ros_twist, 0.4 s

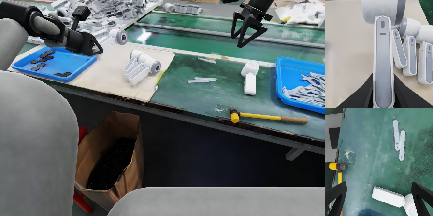R 587 -181 203, -6 31 -95, 99 -8 -8, 84. L 636 302 143, 67 -40 -63, -46 -89 8, 20. Base. Camera 64 60 419, 70 0 -72, 0 -100 0

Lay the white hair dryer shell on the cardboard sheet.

right_twist: {linear: {x: 0.002, y: 0.009, z: 0.007}, angular: {x: 0.01, y: -0.01, z: 0.02}}
right_gripper: {position: 0.085}
left_twist: {linear: {x: 0.006, y: 0.062, z: -0.106}, angular: {x: -0.01, y: 0.04, z: 0.30}}
left_gripper: {position: 0.000}
cmd_vel: {linear: {x: 0.000, y: 0.000}, angular: {z: 0.000}}
